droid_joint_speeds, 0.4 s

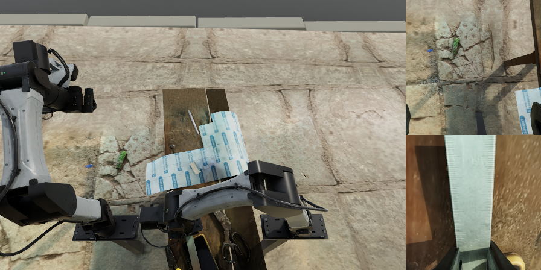R joints 92 116 80 -58 0 77, -11 43 26, 0 -6 -100, 26 -96 6, 23. L joints 13 78 98 -83 5 10, 280 359 302, 45 1 -89, 3 -100 0, 98. Camera -180 -7 873, 53 0 -85, -1 -100 0

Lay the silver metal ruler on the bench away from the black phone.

[0.33, -0.05, -0.03, -0.02, 0.00, -0.16, 0.88, 0.00, 0.00, 0.00, 0.00, 0.00, 0.00, 0.00]
